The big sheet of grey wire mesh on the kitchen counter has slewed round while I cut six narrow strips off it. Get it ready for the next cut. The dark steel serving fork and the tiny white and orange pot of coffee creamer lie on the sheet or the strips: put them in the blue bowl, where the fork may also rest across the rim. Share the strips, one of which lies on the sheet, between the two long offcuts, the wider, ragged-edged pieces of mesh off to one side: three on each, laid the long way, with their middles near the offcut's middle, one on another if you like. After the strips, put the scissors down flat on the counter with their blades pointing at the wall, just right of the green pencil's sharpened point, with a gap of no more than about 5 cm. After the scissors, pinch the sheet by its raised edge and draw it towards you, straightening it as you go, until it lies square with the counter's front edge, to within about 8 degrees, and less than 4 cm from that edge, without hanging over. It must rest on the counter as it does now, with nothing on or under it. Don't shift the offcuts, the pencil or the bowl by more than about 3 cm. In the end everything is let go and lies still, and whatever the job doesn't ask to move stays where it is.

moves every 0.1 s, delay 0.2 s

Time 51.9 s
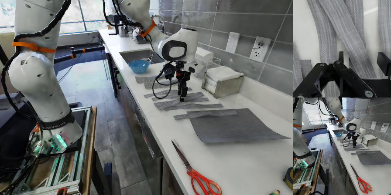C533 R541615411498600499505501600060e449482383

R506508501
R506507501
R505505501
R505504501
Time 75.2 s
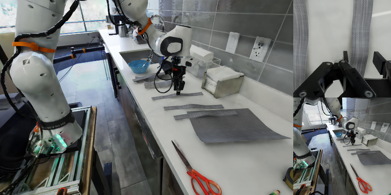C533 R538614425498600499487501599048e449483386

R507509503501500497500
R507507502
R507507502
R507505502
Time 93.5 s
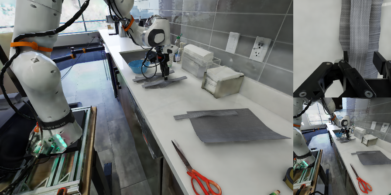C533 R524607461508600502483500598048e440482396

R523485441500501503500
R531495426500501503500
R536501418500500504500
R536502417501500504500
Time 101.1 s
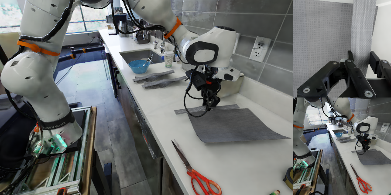C533 R565609382501600502491498600033e459488374

R444474558496500500490
R444481567496500499490
R448485571497500498490
R455491573497500497490
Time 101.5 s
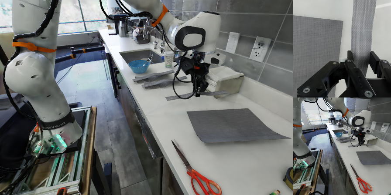C533 R554598398501600503488497599033e449479376

R461496574497500496490
R465499574497500496490
R468501575497500496490
R472501573498500496490
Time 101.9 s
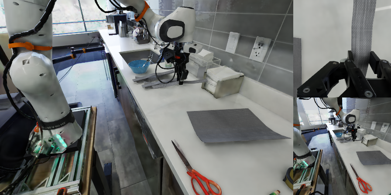C533 R539595423502600503485497599033e440475380

R475501570498500495490
R483505559498501495490
R489509551497501496490
R498518537497501496490
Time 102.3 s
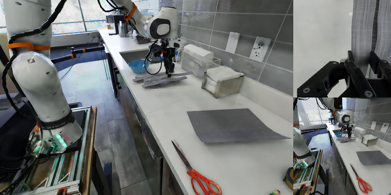C533 R526595447504600504482497598033e436475386

R505525527497502497490
R510528517497502497490
R512528512497503497490
R513524509498503497490
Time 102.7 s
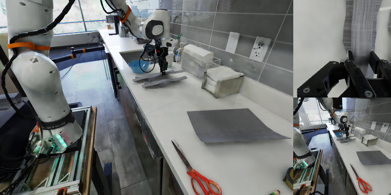C533 R520598458505600504481497598033e436476390

R512520508498502497490
R512516507498502497490
R511513506498502497490
R511511506498502497490
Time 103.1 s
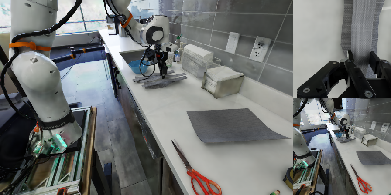C533 R521604459505600503481498598033e438479393

R511510506498502498490
R510509506498502498490
R510507506498502498490
R510506506498502497490
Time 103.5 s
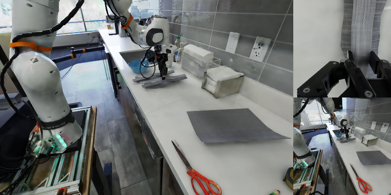C533 R521606459505600503481498598032e439480393

R510505505498502497490
R510505505498502497490
R510505505498502498490
R509505505498502498490
R507504504
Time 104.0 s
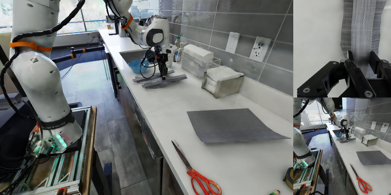C533 R522607460506600503482499598032e439480394

R505503502
R502501500
R501499498
R500498497
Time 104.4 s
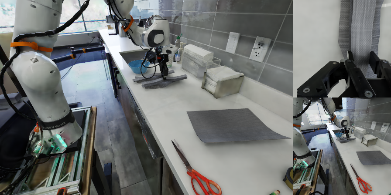C533 R523608461507600501483500599032e441482396

R499498497
R498498498
R498498499
R497498499
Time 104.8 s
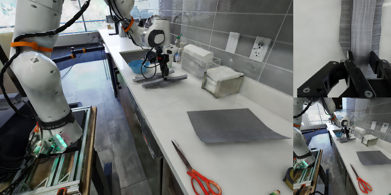C533 R524608461508600501483500599032e441482396

R498498499
R498498498
R498498498
R498498498500500500515
R498498498500500501515
R498499498500499501515
R497499498500499501509
R497489496
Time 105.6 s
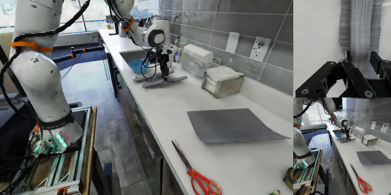C533 R524608461508600501483500599043e440482396

R496479494
R496472484500496500500
R497469475500492500500
R497477455500484501500
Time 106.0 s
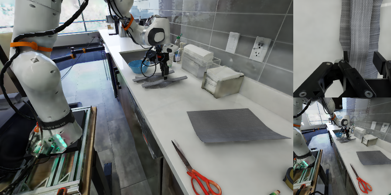C533 R524605461508600501483500599048e439481394

R498485440499478501500
R499494423499473501500
R500498414499469501500
R500499411500467500500
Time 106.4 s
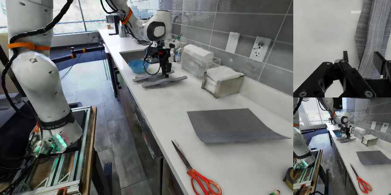C533 R524598449507600501469501595048e436475387

R501499412501466500500
R500498414502466499500
R500498416503466499500
R501498418503466499500
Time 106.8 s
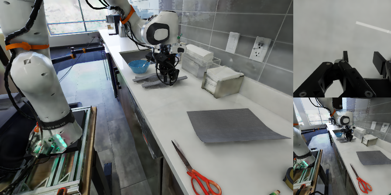C533 R526598421504600499441503581048e433470377

R502498419503466499500
R504498419503466499500
R505498419503467498500
R506498419503467498500
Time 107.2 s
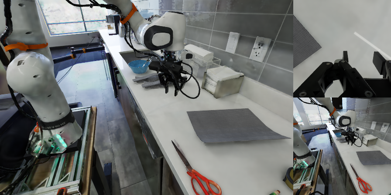C533 R526598396502600500420502560048e429468369

R506498419502467498500
R507498419502466498500
R507499419502466499500
R508499418502466499500
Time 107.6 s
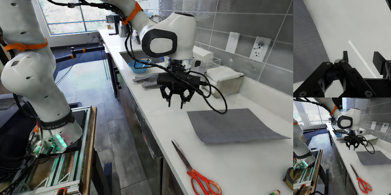C533 R527598366500600500403500526048e428466362

R509500417501466499500
R512503417501466500500
R514507416501466500500
R516511422501469500500
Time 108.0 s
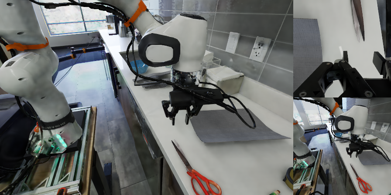C533 R526598340500600500400500492048e428467357

R517515428500472501500
R517515445500478501500
R517514460500483500500
R517511478501489500500
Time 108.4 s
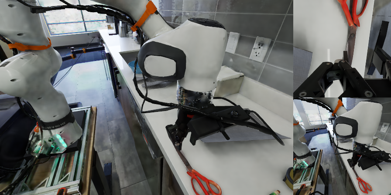C533 R526599319500600500406500465048e432468353

R516507489502494499500
R514504495502497499500
R513503497
R512502497
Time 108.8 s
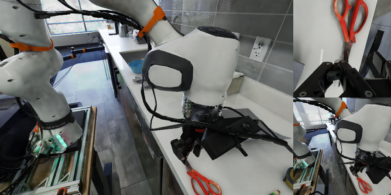C533 R527601309499600499412498453048e438471352

R511503497
R510503497
R506503498
R504502499
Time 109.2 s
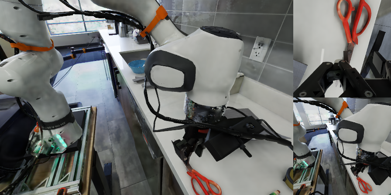C533 R529601309500600500412500452048e439471352

hold
hold
hold
R498499501
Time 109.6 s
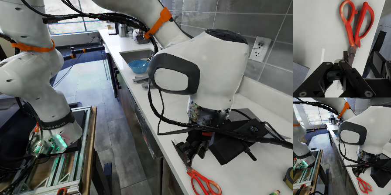C533 R531602308499600500412500452048e441473351

R498499501
R498499501
R498499501
R498499501
R498499501
R498499501
R499510500
R499520500
R499529500
R501535498
R503534497
R504531496
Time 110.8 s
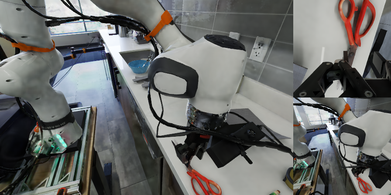C533 R530606309498600502412500452048e442473351

R505525496
R505520496
R506516496
R506514496
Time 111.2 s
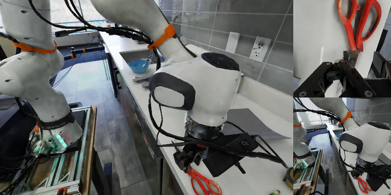C533 R529614310498600502412499452048e446476351

R506512496e506505492
R506511496e505505492
R505509494
R504507493497499499500
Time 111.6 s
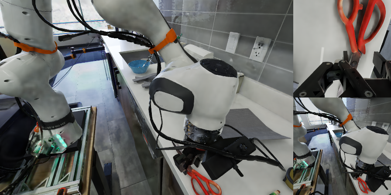C533 R529616310498600503412500452048e448477350

R504506493496499499500
R504505494496499499500
R504505494496499499500
R504505494496499499500
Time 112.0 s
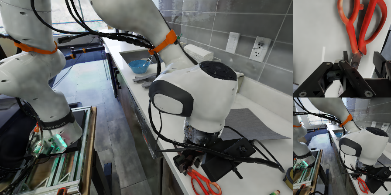C533 R529617310499600503412501453048e448478349

R503505495
R501504497
R501503499
hold
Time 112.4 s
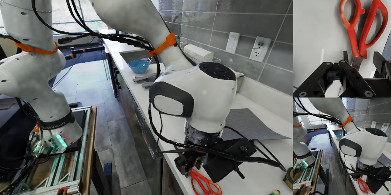C533 R530618309500600501413500451048e449478349

hold
hold
hold
hold
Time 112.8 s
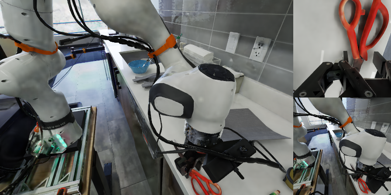C533 R531619309500600500412500452048e449478349

hold
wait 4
R500498500500500500460
R500498500500500500460
R500498500500500500460
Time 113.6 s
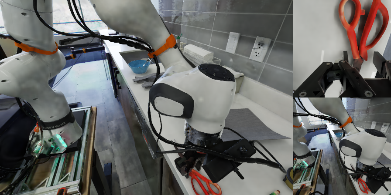C533 R531619308500600500412500452048e449478349

R500498500500500500465
R499499500501500500474
R499499500501500500475
R499499500501500500475
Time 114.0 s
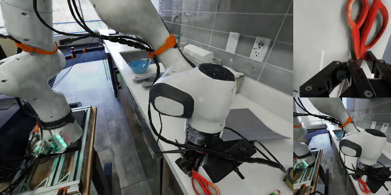C533 R531619308500600500412500452025e449478349

R499499501501500500475
hold
hold
hold
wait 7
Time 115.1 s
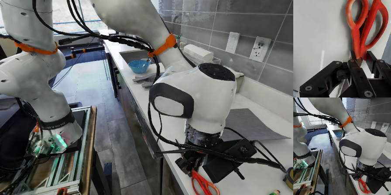C533 R531618308500600500412500452024e449478348

hold
hold
hold
R500489500
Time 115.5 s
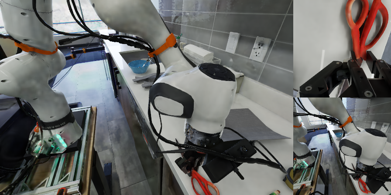C533 R531618309500600501412500452024e449478348

R500477499
R501463497
R502452494
R504457488498504501490
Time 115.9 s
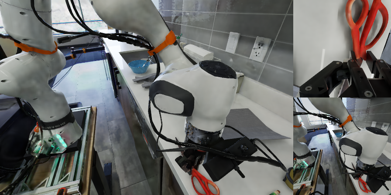C533 R531616309500600502412501452024e447477349

R506466483497509501490
R509480479497516502490
R511491477497521502490
R517498470497528503490
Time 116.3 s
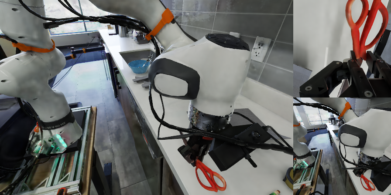C533 R532603308501600504410503456024e441473349

R523502463497534503490
R530506455497540503490
R536509451497543503490
R539511448497545503490
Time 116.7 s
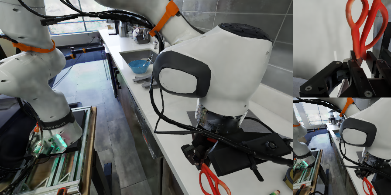C533 R534599301501600503402502480024e443474348

R540511447497546503490
R540511447498547502490
R540511447498546502490
R538511451497543503490
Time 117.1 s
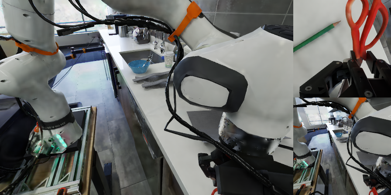C533 R541599289501600503402501518024e450480345

R535512455497540503490
R531514463497535503490
R527517469497531503490
R524523473497524503490
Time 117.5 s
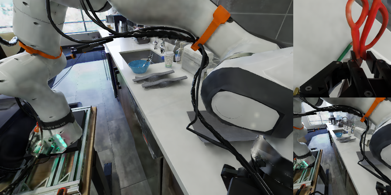C533 R550599276502600504421499561024e459489341

R521528475496519503490
R518533479496512503490
R514537483496508502490
R511535487496505502490
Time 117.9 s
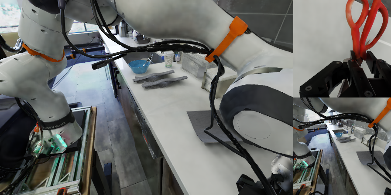C533 R554603270502600504436498577024e465497338

R510531489496504501490
R511526490496504501490
R511522490496503500490
R512519490496503500490
